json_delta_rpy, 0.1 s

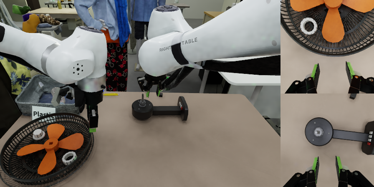R 548 -51 169, 26 5 -97, 19 -98 0, 40. L 418 180 114, -4 14 -99, 95 32 0, 61. Camera -50 3 570, 83 0 -56, 1 -100 2

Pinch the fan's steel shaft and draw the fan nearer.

{"right": {"position": {"x": 8.7, "y": 5.9, "z": -1.8}, "rotation": {"roll": 0.1, "pitch": 0.0, "yaw": -1.5}}, "left": {"position": {"x": -0.8, "y": 0.2, "z": 3.1}}}
